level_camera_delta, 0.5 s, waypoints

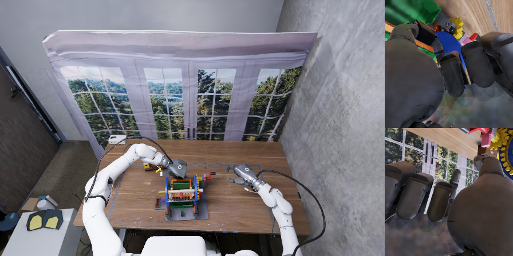R 204 1077 656, -48 81 33, 4 39 -92, 29, tips -72 -142 226, -70 -179 227, -35 -148 128, -15 -150 123, 1 -156 117. L -94 1116 665, -2 94 33, 100 0 5, 26, tips -57 153 219, -57 188 220, -27 155 120, -5 155 118, 13 161 109. Camera 1312, -1 71 70, 100 1 0

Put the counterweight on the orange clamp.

R500500500500500500501t501499500i500500500m500500500 L506499500500499499474i500500500m500500500l500500500
